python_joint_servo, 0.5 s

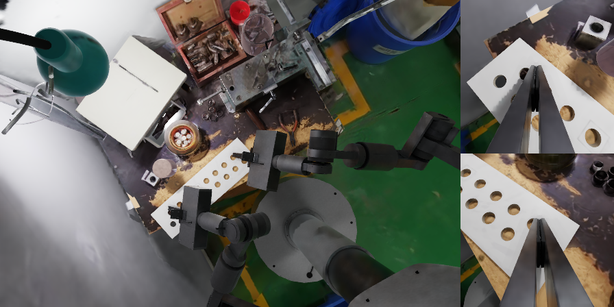R joints 141 -101 -142 -72 29 73 8, 468 125 22, 40 47 -78, 77 -64 1, 0. L joints -92 -95 140 -115 46 122 -81, 423 385 23, 35 51 -79, 82 -57 0, 0. Camera 454 157 1025, 3 -1 -100, -49 -87 0
right.servo_j([2.461, -1.767, -2.475, -1.259, 0.514, 1.275, 0.133])
right.gripper.move(0.000)
left.servo_j([-1.599, -1.652, 2.442, -2.003, 0.810, 2.121, -1.414])
left.gripper.move(0.000)

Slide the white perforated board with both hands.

right.servo_j([2.466, -1.760, -2.480, -1.260, 0.522, 1.280, 0.135])
left.servo_j([-1.608, -1.657, 2.436, -1.984, 0.804, 2.114, -1.418])
